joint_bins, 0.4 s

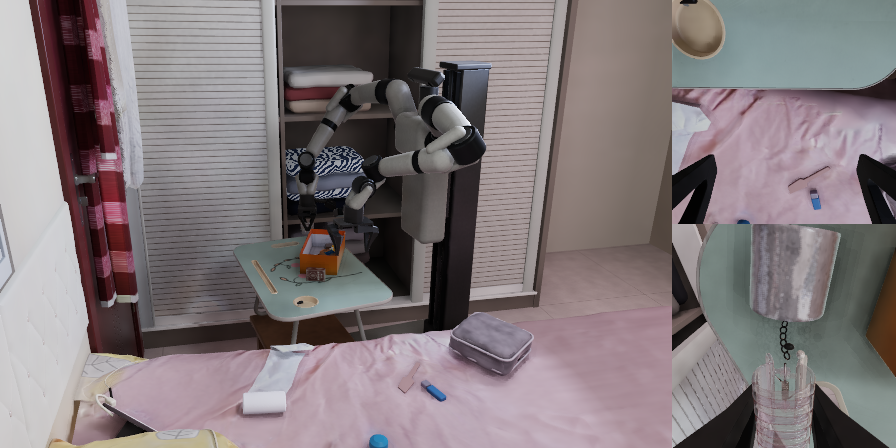R joints -66 68 -99 -90 -53 -31 -29, 280 -354 59, -2 -4 -100, 36 93 -5, 31. L joints -54 74 -74 -141 -7 58 -57, 318 190 178, 4 3 -100, -100 -1 -4, 89. Camera 927 1695 851, -33 -88 -34, -94 35 0

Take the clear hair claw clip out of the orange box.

137 122 130 135 125 133 132 0 128 128 128 128 128 128 128 252
